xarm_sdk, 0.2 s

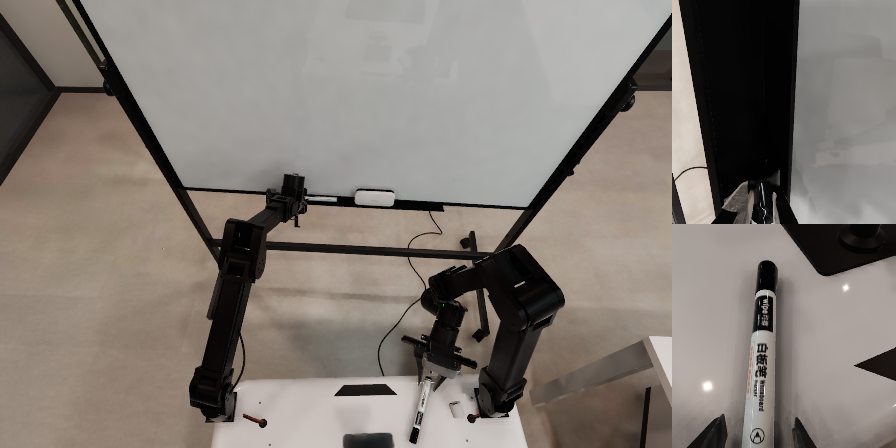R 44 -169 20, -77 33 -55, 39 92 0, 35. L 644 158 -38, 70 -5 -71, 71 -6 70, 15. Camera -127 27 919, 57 1 -82, -1 -100 -2
right.set_servo_cartesian([43.6, -168.6, 19.6, 180.0, -56.4, 156.8])
right.set_gripper_position(339)
left.set_servo_cartesian([643.6, 158.0, -38.2, 135.2, -0.5, 85.3])
left.set_gripper_position(149)

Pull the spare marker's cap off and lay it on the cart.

right.set_servo_cartesian([78.1, -170.7, 49.8, 179.8, -56.5, 151.3])
right.set_gripper_position(345)
left.set_servo_cartesian([627.9, 156.9, -10.6, 135.5, -0.7, 85.1])
left.set_gripper_position(0)
